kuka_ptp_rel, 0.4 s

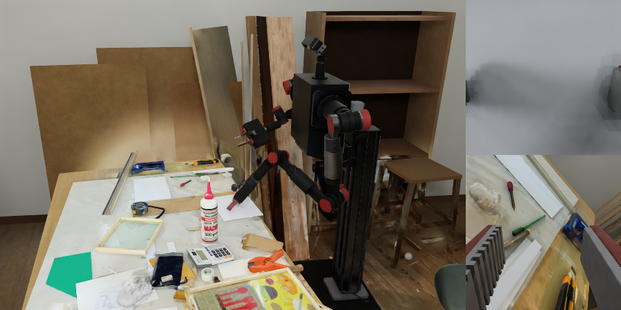R joints 71 -39 -105 -134 -9 26 7, 319 -292 165, 90 35 -24, 42 -62 66, 38. L joints -83 -96 145 -119 25 85 -22, 392 135 21, 54 -25 -80, -41 -91 1, 70. Camera 570 1776 849, -10 -93 -34, -99 11 0

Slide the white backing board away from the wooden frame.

R: GRIP(38.2)
L: PTP_REL {A1 3.89, A2 -0.94, A3 2.22, A4 -2.17, A5 4.15, A6 0.54, A7 0.67}
